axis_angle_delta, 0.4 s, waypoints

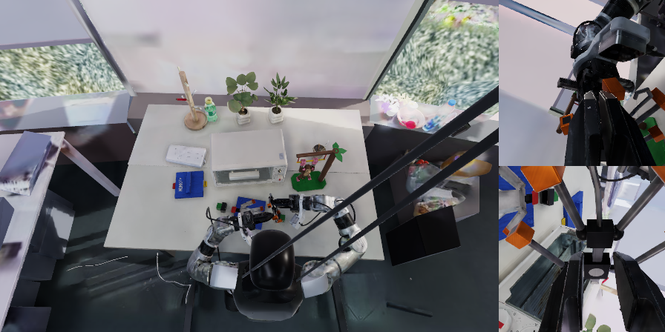R 265 -21 207, 9 93 -37, -10 38 92, 20. L 204 -4 237, 24 -95 18, -31 -25 -92, 0. Camera -84 47 1137, 47 3 -88, 5 -100 -1

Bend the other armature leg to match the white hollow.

right position: 0.0 0.0 0.0; gripper: 0.0
left position: -0.4 -0.3 -0.2; rotation: 0.46 -0.34 -0.82 0.8
